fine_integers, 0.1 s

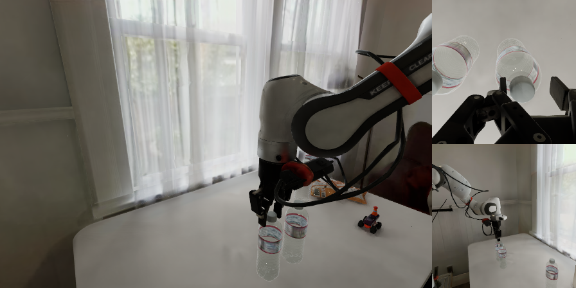R 475 250 193, 2 1 -100, 1 100 1, 54. Camera 176 628 536, 78 -55 -29, -58 -82 -1
47528,25002,19286,93,31263,85,5397

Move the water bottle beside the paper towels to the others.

48461,22451,22711,67,31407,27,6379
